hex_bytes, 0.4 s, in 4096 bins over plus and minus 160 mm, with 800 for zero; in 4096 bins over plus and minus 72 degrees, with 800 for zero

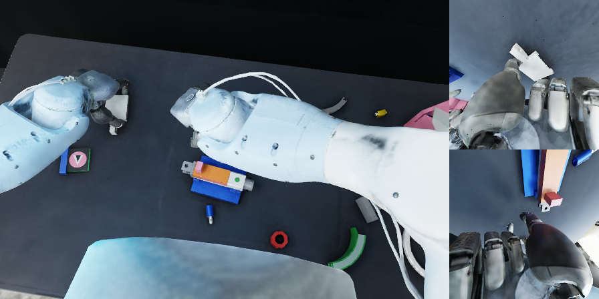R -72 713 291, 3 100 0, 34 -1 -94, 29, tips -53 -74 198, -50 -109 198, -27 -76 98, -7 -80 92, 11 -87 83. L -252 758 369, 0 100 2, -3 -2 100, 65, tips -56 61 200, -57 138 200, -22 76 100, -3 78 94, 16 85 83. Camera 773, 0 94 33, 100 0 0

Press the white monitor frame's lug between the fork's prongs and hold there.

800800800800800800AB2800800800800800800800800800800800800800800800800800800800800800CED80A8167FF8077F1800800800800800800800800800800
